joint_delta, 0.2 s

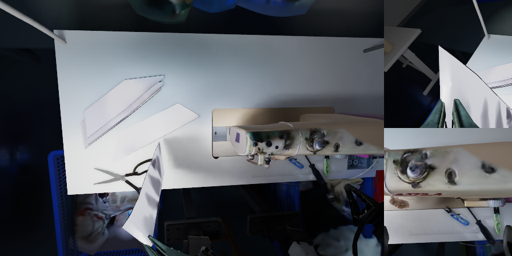R joints -13 76 99 -84 -5 -10, 270 -206 328, 49 -2 -87, -3 -100 1, 98. L joints -7 59 81 -59 -53 -1, 242 265 403, 57 74 -36, 57 -67 -47, 9. Camera 460 229 695, -11 -11 -99, -2 -99 11

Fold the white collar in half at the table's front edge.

L500499499500500500491
